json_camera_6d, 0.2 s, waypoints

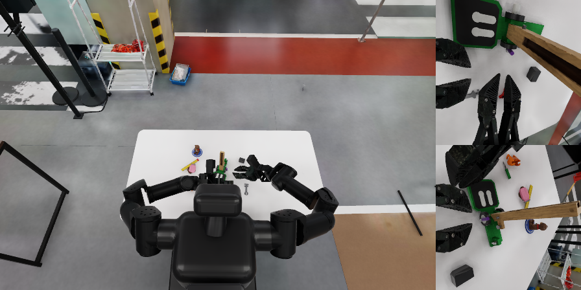R 102 164 1475, -70 5 71, 50 -69 53, 21. L 74 225 1450, 60 11 79, 80 -8 -60, 21. Camera 1384, 1 -54 -84
{"right": {"position": [0.102, 0.164, 1.475], "rotation": [-0.516, -0.724, -0.459, 0.496, -0.689, 0.529], "gripper": 0.021}, "left": {"position": [0.074, 0.225, 1.450], "rotation": [0.004, -0.990, 0.137, 0.797, -0.080, -0.598], "gripper": 0.021}}

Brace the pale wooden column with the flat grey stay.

{"right": {"position": [0.122, 0.184, 1.450], "rotation": [-0.459, -0.882, -0.110, 0.750, -0.451, 0.484], "gripper": 0.023}, "left": {"position": [0.075, 0.223, 1.449], "rotation": [0.006, -0.991, 0.131, 0.794, -0.075, -0.603], "gripper": 0.022}}
